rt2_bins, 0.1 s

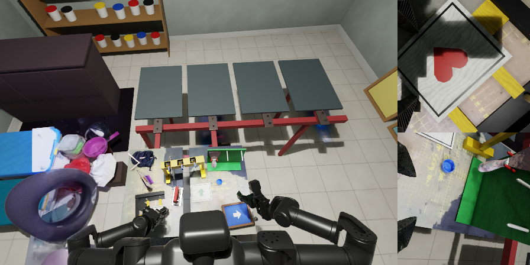R 311 -263 162, 55 17 -82, 29 -96 -1, 63. L 184 260 -11, -1 -2 -100, 79 -61 0, 90. Camera 66 -2 1351, 48 0 -88, -4 -100 -2

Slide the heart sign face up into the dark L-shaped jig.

0 128 128 128 128 128 128 87 128 127 128 128 128 128 14
